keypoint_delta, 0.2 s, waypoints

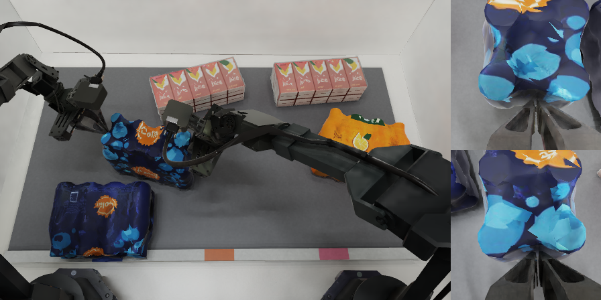R -61 700 323, -48 86 15, 28 -1 96, 0. L -271 702 373, 48 87 -15, -27 -2 -96, 0. Camera 852, 1 91 42, 100 -1 0

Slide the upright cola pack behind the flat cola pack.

R441497486495498478488498479 L464502466510496508506496509
